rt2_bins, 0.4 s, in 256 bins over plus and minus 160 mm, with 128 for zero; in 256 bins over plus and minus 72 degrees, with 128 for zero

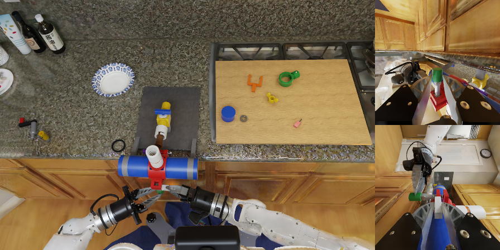R 277 126 64, 34 94 1, -1 -1 100, 14. L 284 177 5, 43 -90 -1, 90 43 -2, 24. Camera -12 0 1031, 49 6 -87, 0 -100 -7

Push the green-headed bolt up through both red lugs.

0 128 128 128 128 128 128 255 128 128 139 128 128 128 255
